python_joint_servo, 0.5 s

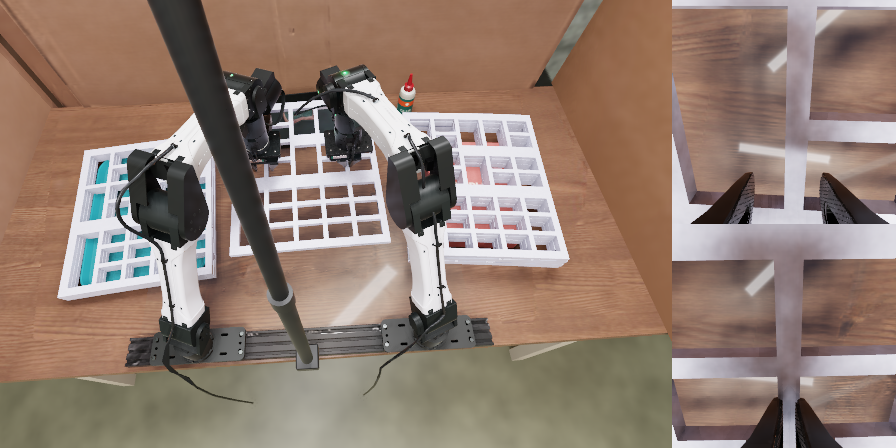R joints 22 120 112 -82 0 20, 385 -96 149, 6 -2 -100, 4 -100 3, 9. L joints -22 118 109 -79 -3 -25, 382 103 153, 6 1 -100, 4 -100 -1, 35. Camera -162 -45 873, 47 -2 -88, -5 -100 -1
right.servo_j([0.386, 2.095, 1.956, -1.424, 0.008, 0.350])
right.gripper.move(0.009)
left.servo_j([-0.390, 2.056, 1.903, -1.371, -0.054, -0.429])
left.gripper.move(0.035)

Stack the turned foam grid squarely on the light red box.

right.servo_j([0.381, 2.092, 1.948, -1.423, -0.006, 0.347])
right.gripper.move(0.000)
left.servo_j([-0.389, 2.072, 2.055, -1.506, -0.053, -0.427])
left.gripper.move(0.034)
